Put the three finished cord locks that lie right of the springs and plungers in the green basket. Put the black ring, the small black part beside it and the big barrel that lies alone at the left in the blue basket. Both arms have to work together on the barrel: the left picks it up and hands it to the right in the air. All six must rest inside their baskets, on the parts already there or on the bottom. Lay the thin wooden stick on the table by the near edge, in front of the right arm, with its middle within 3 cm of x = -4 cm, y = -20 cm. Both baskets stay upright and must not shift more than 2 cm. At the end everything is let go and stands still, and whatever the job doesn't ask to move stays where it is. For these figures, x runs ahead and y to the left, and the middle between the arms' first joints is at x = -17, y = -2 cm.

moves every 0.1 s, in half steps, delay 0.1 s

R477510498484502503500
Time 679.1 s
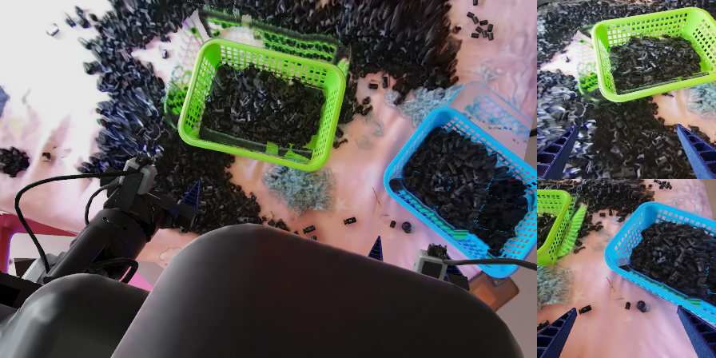C581 R563725259512561579599499485104e544643151 L459723291535560572590500456103e413643190

R454522499469502507500
R424526510459504510473
R409534510453504510473
R437514514475502507460e494534545 Le500500500
R484500509494500502471e543514511 Le500500500
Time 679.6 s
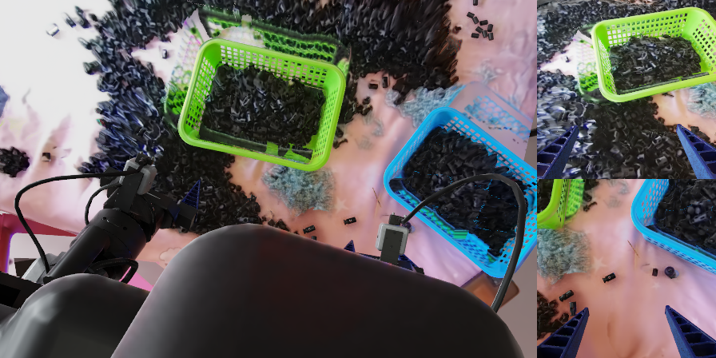C581 R548732258510583555598501482073e533649160 L459723291535560572590500456103e413643190

R460524499476498503484
R455522503478500504500e499530546 Le500500500
R475502514e523516520 Le500500500
R462526497474500503500
R455522503476502505473e500528558 Le500500500
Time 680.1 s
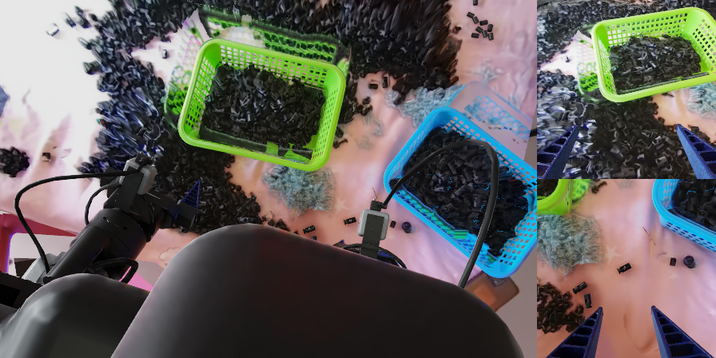C581 R541737257508591541598500481051e538655168 L459723291535560572590500456103e413643190

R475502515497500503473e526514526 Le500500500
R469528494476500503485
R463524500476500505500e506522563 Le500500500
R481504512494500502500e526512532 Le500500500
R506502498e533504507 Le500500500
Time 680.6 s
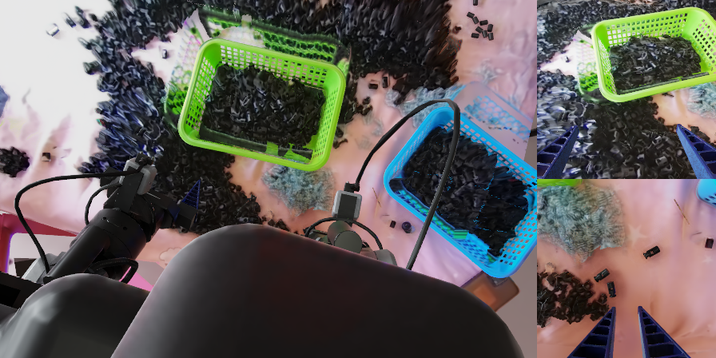C581 R531741258505596526598501479025e539661182 L459723291535560572590500456103e413643190

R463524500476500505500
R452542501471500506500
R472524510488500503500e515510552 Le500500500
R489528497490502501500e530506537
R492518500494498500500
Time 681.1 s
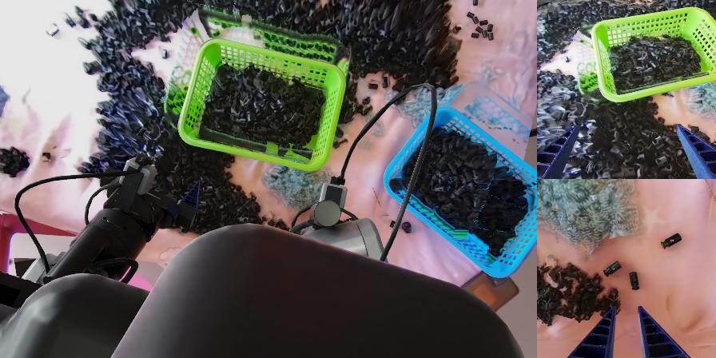C581 R525747258502599512598500478025e542663192 L459723291535560572590500456103e413643190

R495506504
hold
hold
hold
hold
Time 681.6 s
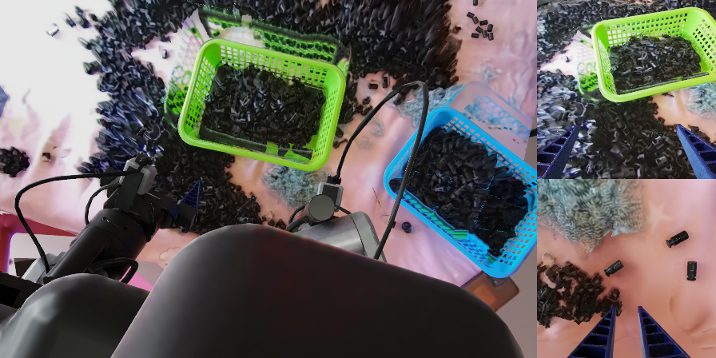C581 R524749258502599510598500479025e543663195 L459723291535560572590500456103e413643190

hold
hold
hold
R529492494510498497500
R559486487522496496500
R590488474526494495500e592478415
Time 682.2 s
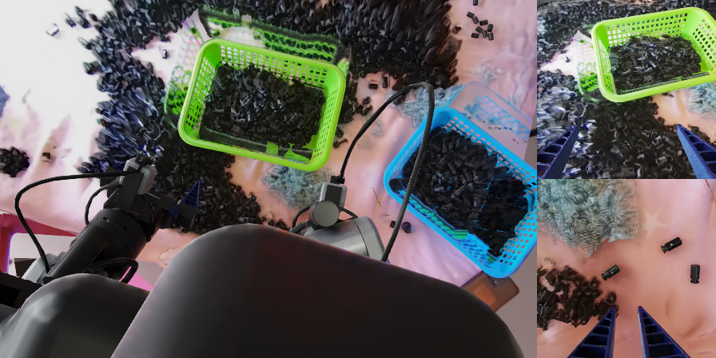C581 R528748258503599516598500480025e546663191 L459723291535560572590500456103e413643190

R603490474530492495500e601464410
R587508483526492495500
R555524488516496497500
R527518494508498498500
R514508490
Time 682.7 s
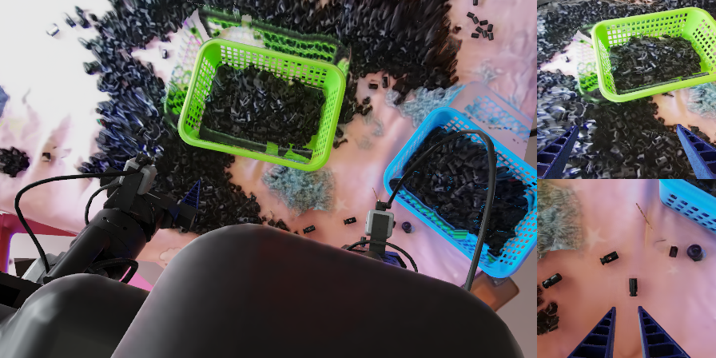C581 R547749255505593537599500485025e562657175 L459723291535560572590500456103e413643190

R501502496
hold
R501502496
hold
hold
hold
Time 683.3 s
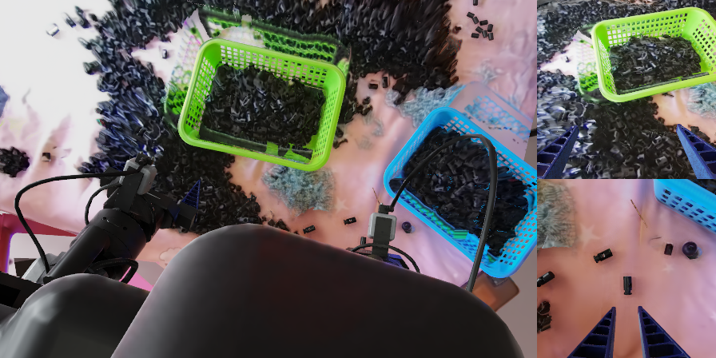C581 R548749255506593537599500485025e562657175 L459723291535560572590500456103e413643190

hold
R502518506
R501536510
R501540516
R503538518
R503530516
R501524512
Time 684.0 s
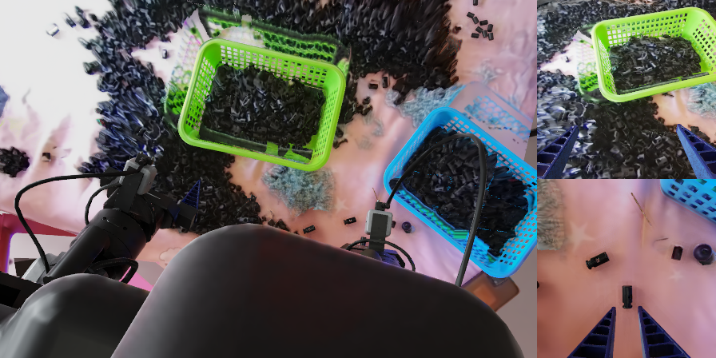C581 R549758257506593537599500486025e561658179 L459723291535560572590500456103e413643190

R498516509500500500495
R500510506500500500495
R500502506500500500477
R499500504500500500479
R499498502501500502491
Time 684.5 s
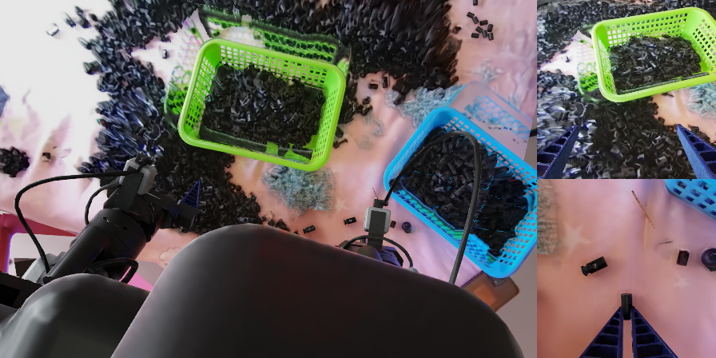C581 R549761258506593537599499486010e561659182 L459723291535560572590500456103e413643190

R499498502501500502491
R501498502500500500491
R499482498
R498464494
R497448488
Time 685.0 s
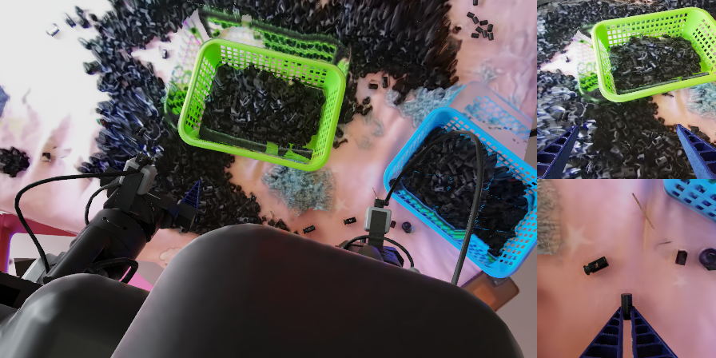C581 R549759258506593537599500486010e561659181 L459723291535560572590500456103e413643190

R496438485
R498462492
R499488498
hold
hold
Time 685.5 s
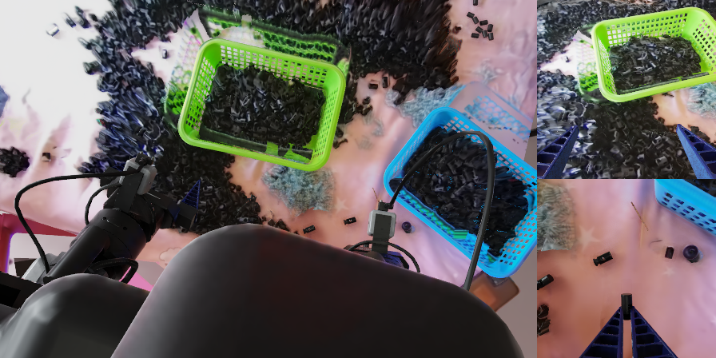C581 R548750256506593537599500486010e563657177 L459723291535560572590500456103e413643190

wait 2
R485478521502492501491
R472458541504484501491
R451444581511472503491
R438444601513466502491
R432448616513464502491
R426456617514462504491
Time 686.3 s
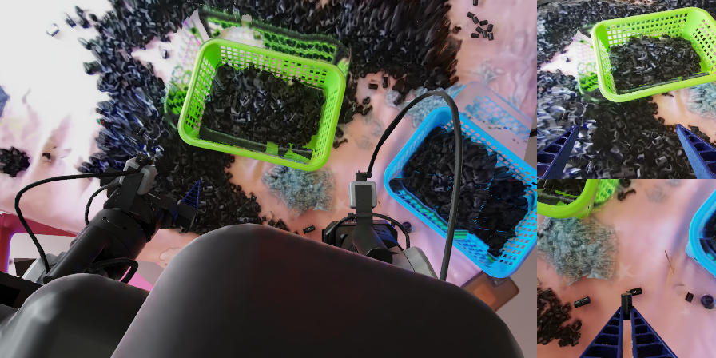C581 R538739272496590543600501507010e565659187 L459723291535560572590500456103e413643190

R429468621513462502491
R427478621513464502491
R427496621513464502491
R430514618513464500491
R440544603511468501491
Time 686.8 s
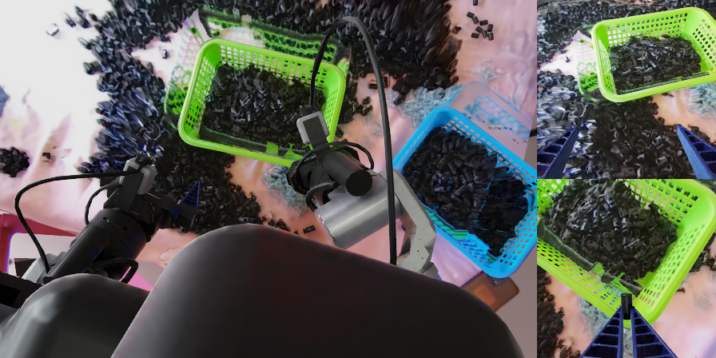C581 R518734302477584548591502541010e563660213 L459723291535560572590500456103e413643190

R450568587508474500491e462468611
R477574550501488498491e462472584
R494560529
R498540509499500498514
R501520502499500498510
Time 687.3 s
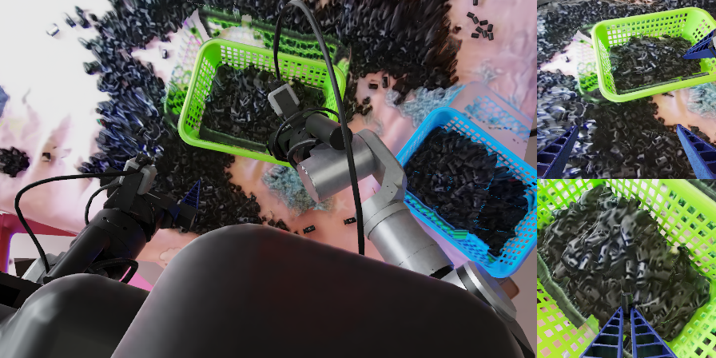C581 R509749318469582548584500554011e554655234 L459723291535560572590500456103e413643190

R501508502500500500507
Re505494509
Re507494508
hold
hold
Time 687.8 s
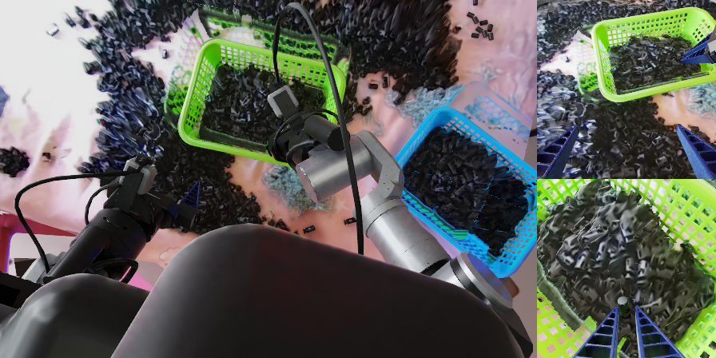C581 R509751318469582548584500554019e553654236 L459723291535560572590500456103e413643190

hold
hold
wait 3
R505472488498482494500
R508444479495466489500
R516424456495448483500
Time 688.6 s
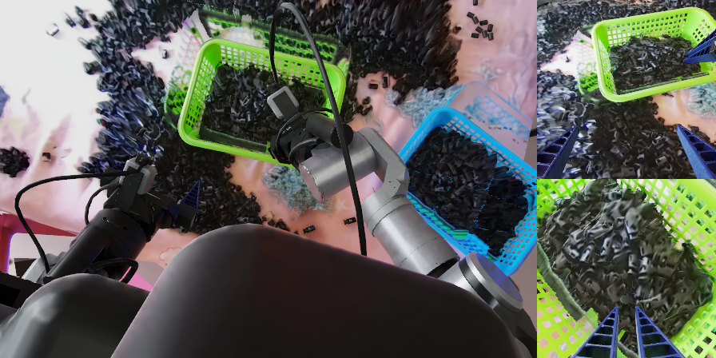C581 R510747316468584544579499561019e558653236 L459723291535560572590500456103e413643190

R519418428494436481500
R527448399492432479500
R527474386491432478500
R528506375489432478500
R529524377492432479500
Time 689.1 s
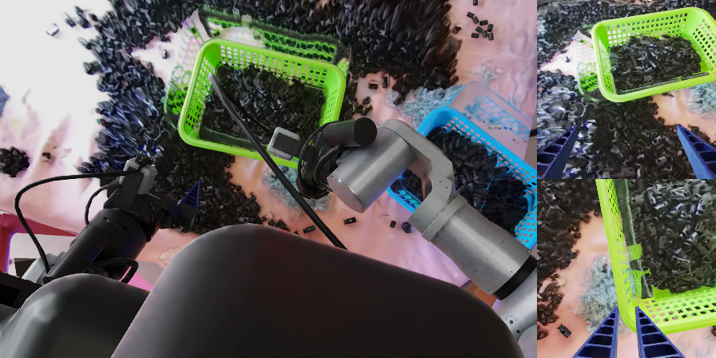C581 R517735293467593517532494595019e577646235 L459723291535560572590500456103e413643190

R529544383489434478505
R524554391489436478505
R516552425494460487500
R509550452496482493500
R503528476499494496500
